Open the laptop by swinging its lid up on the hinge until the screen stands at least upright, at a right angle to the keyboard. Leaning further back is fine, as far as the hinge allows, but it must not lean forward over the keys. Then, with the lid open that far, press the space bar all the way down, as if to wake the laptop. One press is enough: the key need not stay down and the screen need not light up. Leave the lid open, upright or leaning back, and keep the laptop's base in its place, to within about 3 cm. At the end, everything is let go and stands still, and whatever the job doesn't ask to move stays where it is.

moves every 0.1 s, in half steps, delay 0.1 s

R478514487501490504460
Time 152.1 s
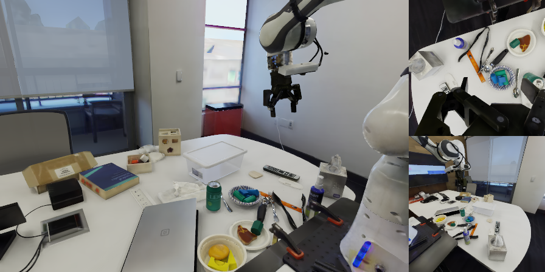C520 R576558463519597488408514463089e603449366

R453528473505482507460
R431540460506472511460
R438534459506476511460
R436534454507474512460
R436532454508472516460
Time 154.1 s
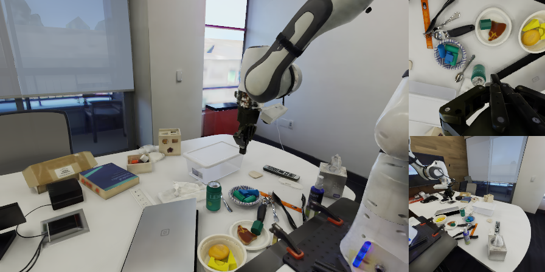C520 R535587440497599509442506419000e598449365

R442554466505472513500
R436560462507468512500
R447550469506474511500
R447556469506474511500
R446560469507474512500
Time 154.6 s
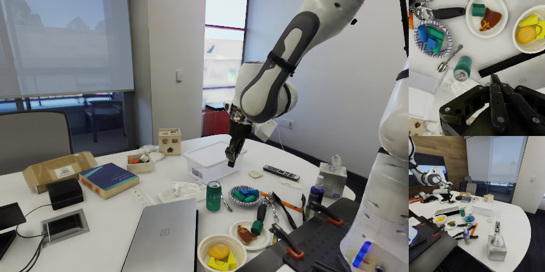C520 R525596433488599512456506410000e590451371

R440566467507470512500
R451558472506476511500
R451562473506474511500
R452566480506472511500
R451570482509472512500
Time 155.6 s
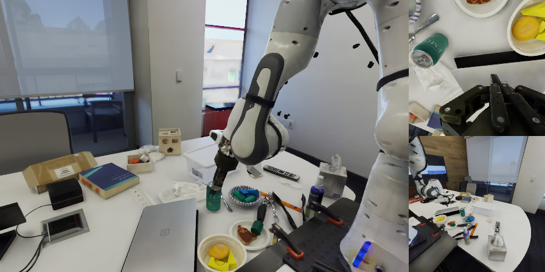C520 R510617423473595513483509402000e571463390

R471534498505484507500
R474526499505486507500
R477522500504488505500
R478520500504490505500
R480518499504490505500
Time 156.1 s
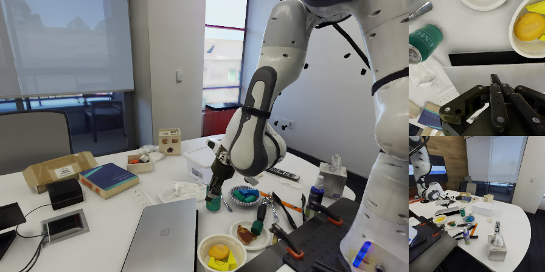C520 R507623421469594512490510401000e567468395

R480516499504490505500
R482512498504492505500
R485508501501492504500
R487504500501494504500
R489500504503494503500
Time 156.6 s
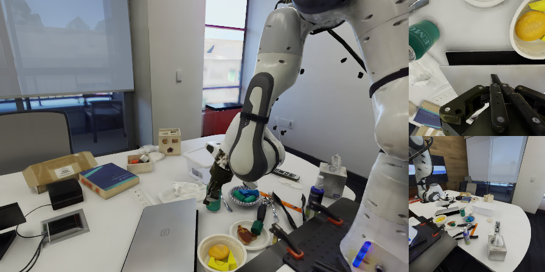C520 R505626420468594512493510401000e565471398

R491498505
R491498505
R495498504
R496500501
hold
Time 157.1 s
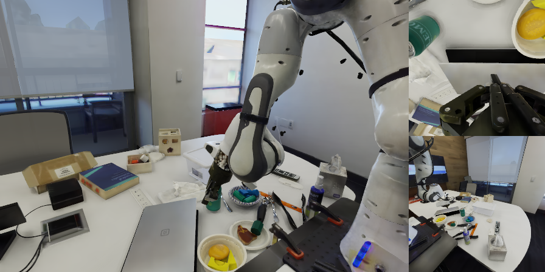C520 R504625421466593513494511401000e564472398

hold
hold
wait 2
R500530500
R500560500
R500562500
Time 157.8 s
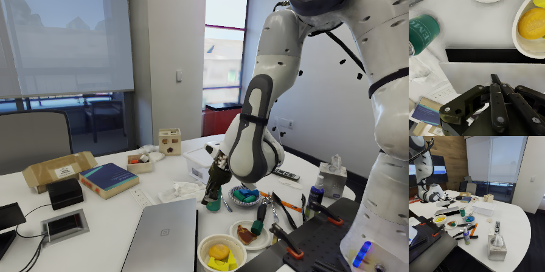C520 R504626421466593513495512401000e563473399

R498582501499498498500
R494592502
R493574503
R492582501
R491588499502496499500
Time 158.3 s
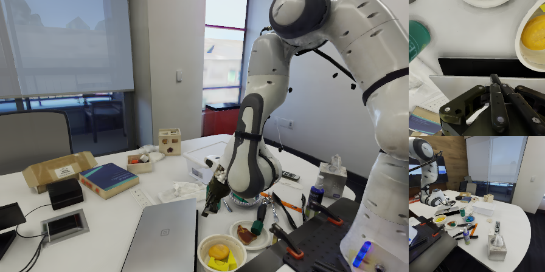C520 R504639420466593511495510401000e558484406

R492572501
R482568504
R473562508
R465550509
R462540508
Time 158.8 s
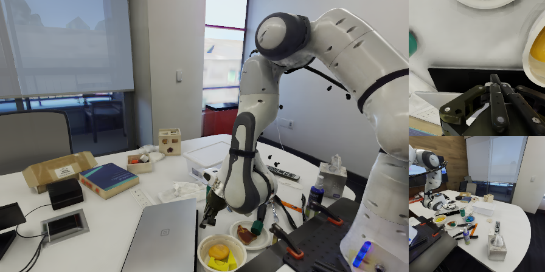C520 R502651420466593510497510401000e553496411

R468526506
R474516505
R484504504
R491496504
R494482500
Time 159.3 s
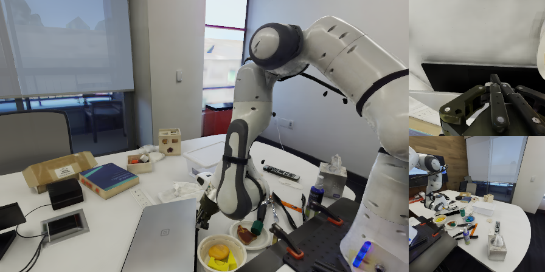C520 R497655421464593511498511401000e550501410

R494472500
R485450499
R476428498
R461400498
R445376497
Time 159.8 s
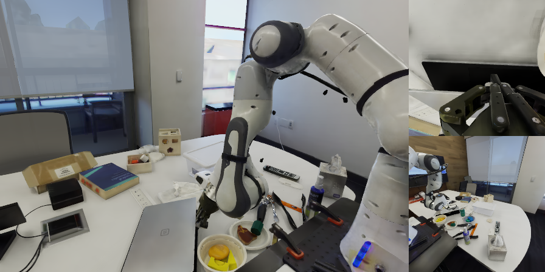C520 R496653421465593510499510401000e550498409

R423356495
R430376496
R416370493503506501500
R402374490501506502500
R391374488
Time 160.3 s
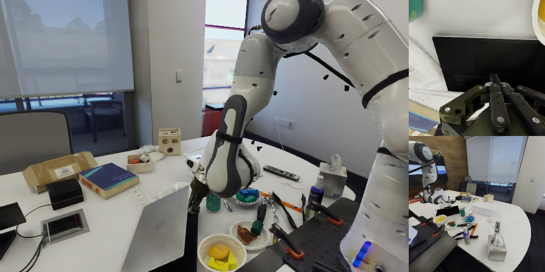C520 R488638422467594511500511401000e552485400

R374378488
R363384488
R367404486499506503500
R375422487498506501500
R397440488498506501500
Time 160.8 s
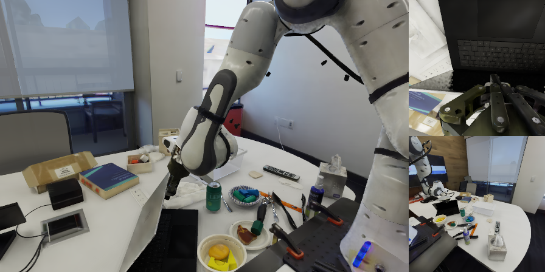C520 R469621421466593512500512401000e551476388

R401454488497506499500
R400462489496508500500
R408470490496508501500
R400482489496508501500
R391490490498506501500
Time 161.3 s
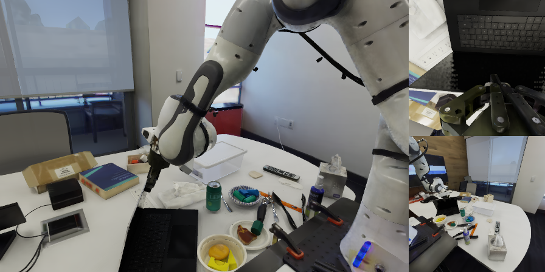C520 R455615421466593512500512401000e548476383

R402496490498506501500
R396508490498506501500
R394518491498506501500
R407520490497506499500
R417524491497506499500
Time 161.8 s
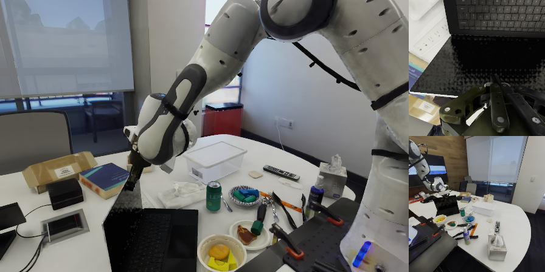C520 R439615421465593512500512401000e542483380

R430524490497506499500
R477528485497506499500
R522532479497506499500
R558534472497506497500
R552522474
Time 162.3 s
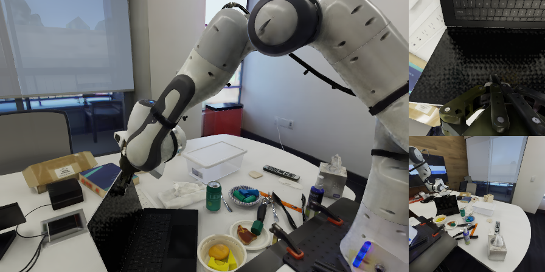C520 R433620420466593512499512401000e537489380

R566524471
R573522468
R587526465
R573514468
R575516467
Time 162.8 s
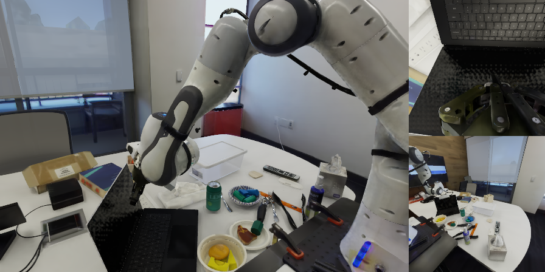C520 R444628418466593513498513401000e538489381

R575520467
R582528467
R566518471
R560530473
R555542475
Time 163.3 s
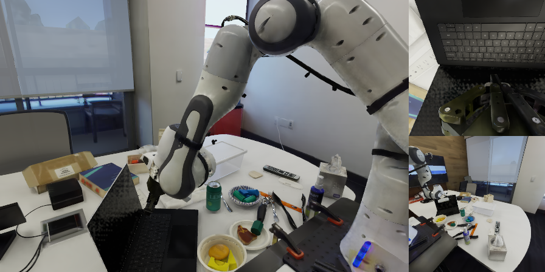C520 R455635416466593512497512401000e539489384

R555554475
R545550479
R534550483
R520544486
R512540487
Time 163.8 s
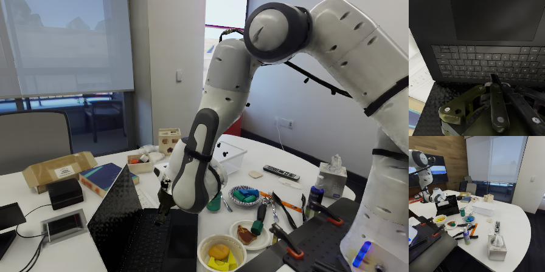C520 R464644413467594512497512401000e537494387

R508534488
R503530490
R500524494
R498522494
R498520494
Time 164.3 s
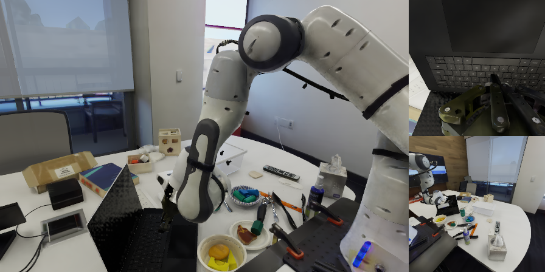C520 R467651412467594512497512401000e536499388

R498518494
R499518492
R497512493
R495508493
R493502494
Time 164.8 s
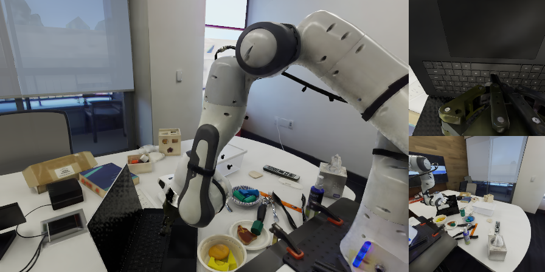C520 R468654412467594512497512401000e535501389

R493500494
R493498494
R495500493
R496500495
hold
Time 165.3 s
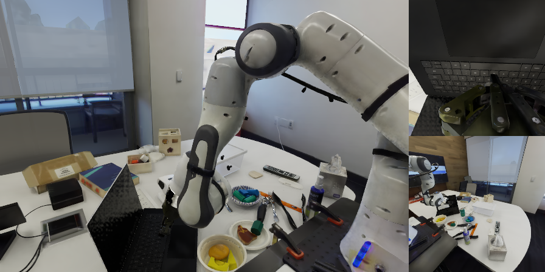C520 R467654412467594512497511401000e535502389

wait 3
R502506499
R501512497
R501516497
R499518498
R498520501
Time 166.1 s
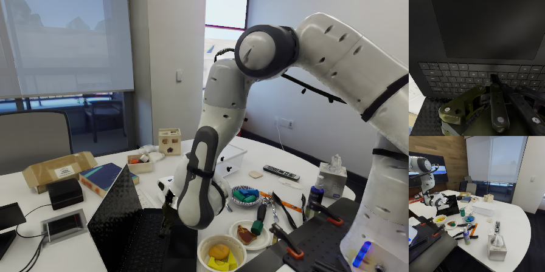C520 R467655411467594511497511401000e535503390

R498518501
R498518501
R498518501
R496518501
R496518501
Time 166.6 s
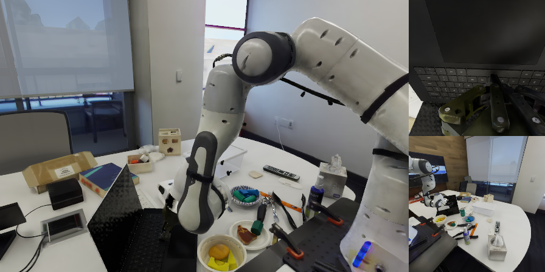C520 R468659411467594511497511401000e534506390

R496520501
R498518501
R500522500
R500500500
hold
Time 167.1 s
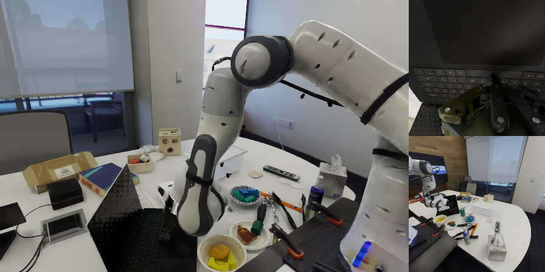C520 R467660412466593511497511401000e533507390

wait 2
R500470500
R500440500
R513396500500500500540
R531358497499500498540
R557332493499500496540
R560366490496500495540
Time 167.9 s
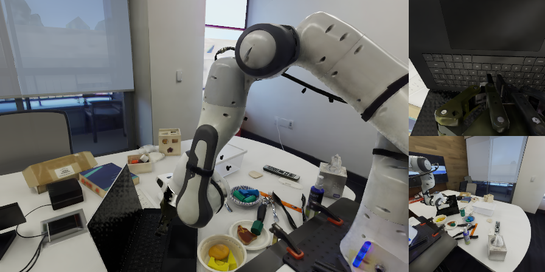C520 R465650413463592513497513401018e536500389

R576362486495500493540
R566404483495502491540
R554436484495502491540
R540462483497502493538
R528480483496502495528
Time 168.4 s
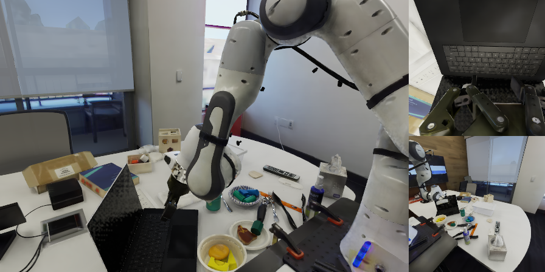C520 R471632414464592512497512401067e545483388

R523488487496502495518
R519488488496502495508
R514486492
R509486495
R506488498
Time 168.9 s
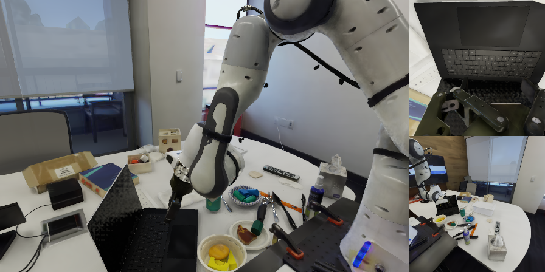C520 R474631412466593511497511401090e546481387

R502494499
hold
R498504501
R498506501
R498506501
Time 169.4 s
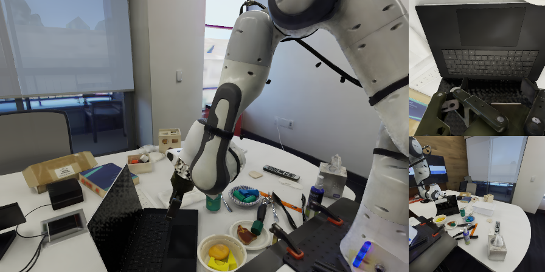C520 R475629411466594511497510401090e548479386

R498506501
R496506501
R496506501
R496506501
R496506501
R496506501
R496504501
R495504504
R495502504
R495500504
R497500503
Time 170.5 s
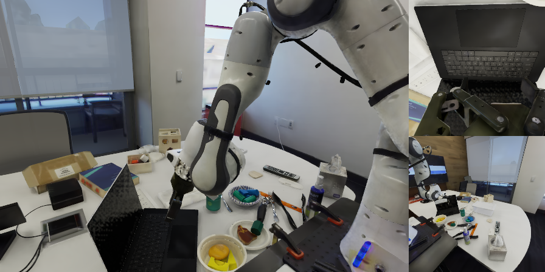C520 R475630411467594511497510401090e547479386

hold
hold
hold
hold
hold
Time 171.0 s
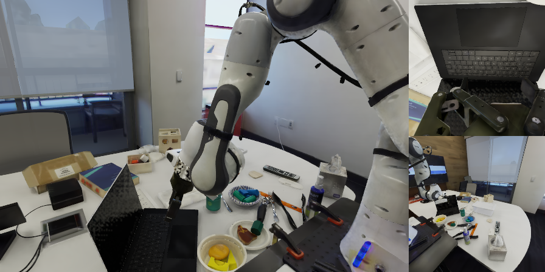C520 R474630412467594511497510401090e547479387

hold
hold
hold
hold
hold
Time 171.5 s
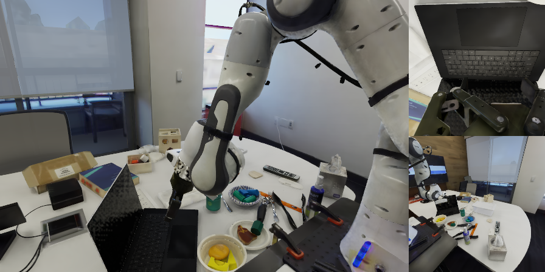C520 R474630412466594511497510401090e547479387

hold
hold
hold
hold
hold
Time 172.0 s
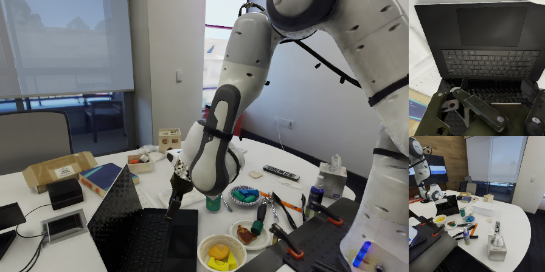C520 R474630412466593511497510401090e547479387

done
